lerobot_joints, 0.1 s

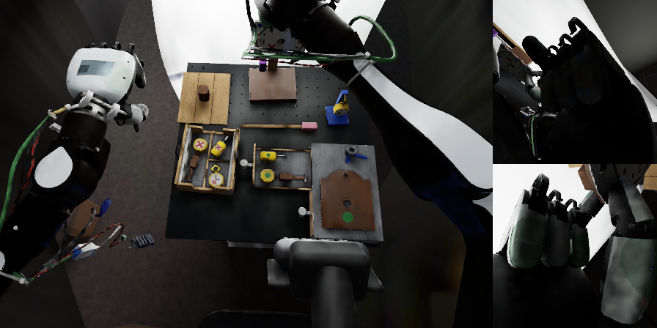R joints 9 -118 118 -43 -44 -33, 624 64 273, 4 30 -95, -99 -13 -8, 4, tips 41 86 65, 43 60 72, 23 76 1, 39 72 -12, 53 71 -26. L joints -2 -19 38 86 24 -23, 445 299 251, 37 -55 -75, 92 10 38, 29, tips 33 -100 76, 36 -49 83, 15 -76 10, 30 -76 -4, 44 -76 -15. Camera 114 81 784, 36 2 -93, 6 -100 0
{"right_j1.pos": 9.2, "right_j2.pos": -117.9, "right_j3.pos": 118.0, "right_j4.pos": -42.8, "right_j5.pos": -43.9, "right_j6.pos": -33.2, "right_grip.pos": 4, "right_thumb_x.pos": 40.6, "right_thumb_y.pos": 85.7, "right_thumb_z.pos": 65.0, "right_index_x.pos": 42.6, "right_index_y.pos": 59.6, "right_index_z.pos": 71.8, "right_middle_x.pos": 23.1, "right_middle_y.pos": 75.7, "right_middle_z.pos": 0.5, "right_ring_x.pos": 38.8, "right_ring_y.pos": 72.2, "right_ring_z.pos": -11.7, "right_little_x.pos": 52.8, "right_little_y.pos": 71.0, "right_little_z.pos": -25.5, "left_j1.pos": -2.3, "left_j2.pos": -18.7, "left_j3.pos": 38.0, "left_j4.pos": 85.9, "left_j5.pos": 23.9, "left_j6.pos": -22.7, "left_grip.pos": 31, "left_thumb_x.pos": 33.2, "left_thumb_y.pos": -100.2, "left_thumb_z.pos": 75.6, "left_index_x.pos": 36.1, "left_index_y.pos": -48.8, "left_index_z.pos": 82.8, "left_middle_x.pos": 14.8, "left_middle_y.pos": -76.4, "left_middle_z.pos": 9.9, "left_ring_x.pos": 30.5, "left_ring_y.pos": -76.2, "left_ring_z.pos": -3.8, "left_little_x.pos": 43.9, "left_little_y.pos": -76.4, "left_little_z.pos": -14.8}

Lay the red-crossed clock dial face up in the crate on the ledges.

{"right_j1.pos": 9.3, "right_j2.pos": -117.6, "right_j3.pos": 116.5, "right_j4.pos": -44.0, "right_j5.pos": -45.1, "right_j6.pos": -31.3, "right_grip.pos": 0, "right_thumb_x.pos": 40.6, "right_thumb_y.pos": 85.9, "right_thumb_z.pos": 65.1, "right_index_x.pos": 42.6, "right_index_y.pos": 59.4, "right_index_z.pos": 71.9, "right_middle_x.pos": 23.1, "right_middle_y.pos": 75.7, "right_middle_z.pos": 0.5, "right_ring_x.pos": 38.8, "right_ring_y.pos": 72.2, "right_ring_z.pos": -11.8, "right_little_x.pos": 53.3, "right_little_y.pos": 71.1, "right_little_z.pos": -24.9, "left_j1.pos": -2.3, "left_j2.pos": -18.7, "left_j3.pos": 38.0, "left_j4.pos": 85.9, "left_j5.pos": 23.9, "left_j6.pos": -22.7, "left_grip.pos": 36, "left_thumb_x.pos": 33.3, "left_thumb_y.pos": -99.5, "left_thumb_z.pos": 75.5, "left_index_x.pos": 36.1, "left_index_y.pos": -49.1, "left_index_z.pos": 82.7, "left_middle_x.pos": 14.8, "left_middle_y.pos": -76.4, "left_middle_z.pos": 9.9, "left_ring_x.pos": 30.5, "left_ring_y.pos": -76.2, "left_ring_z.pos": -3.8, "left_little_x.pos": 43.9, "left_little_y.pos": -76.4, "left_little_z.pos": -14.8}
